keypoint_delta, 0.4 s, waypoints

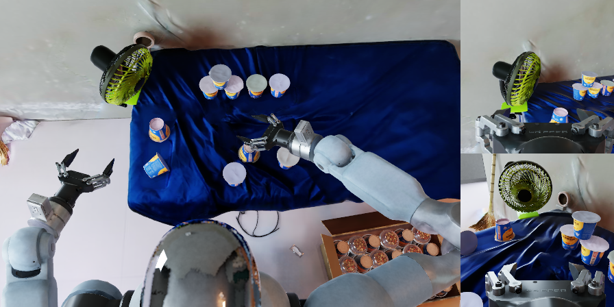R 52 1043 553, -75 44 50, 55 -1 83, 82. L -355 950 421, 27 31 91, 96 -2 -28, 104. Camera 1159, 0 91 41, 100 0 0

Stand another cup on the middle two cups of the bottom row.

R490482380538565461535567473 L500500500504500499496500501
